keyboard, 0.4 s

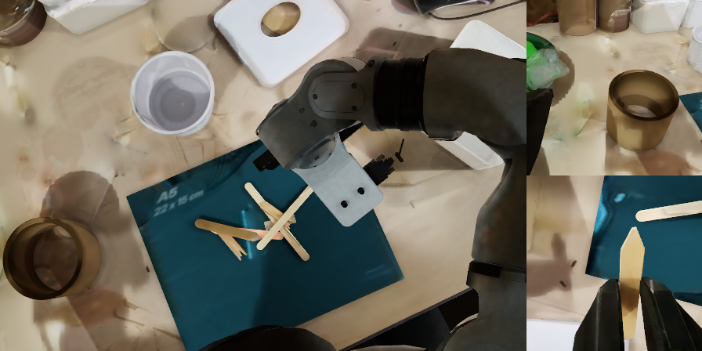R 8 772 113, 12 99 5, -80 13 -58, 10. L -320 674 -124, -9 25 97, 99 -4 10, 82. Camera 856, -7 99 11, 100 7 0

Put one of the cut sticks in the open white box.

R> d37 r9 w26 i1 e12 x10
